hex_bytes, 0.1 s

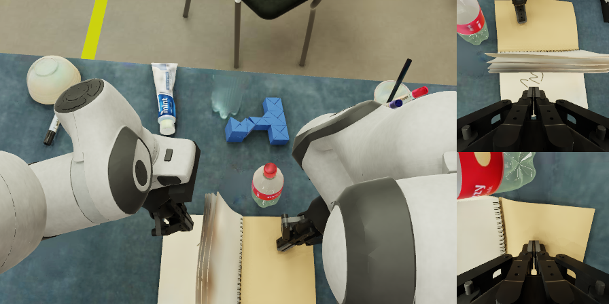R 106 976 254, -55 82 -18, 83 55 -3, 1. L -75 884 266, 34 91 -23, -12 -20 -97, 1. Camera 1008, 0 91 41, 100 0 0

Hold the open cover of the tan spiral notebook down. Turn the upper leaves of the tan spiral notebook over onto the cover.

800800800800800800FFC800800800800800800FEF
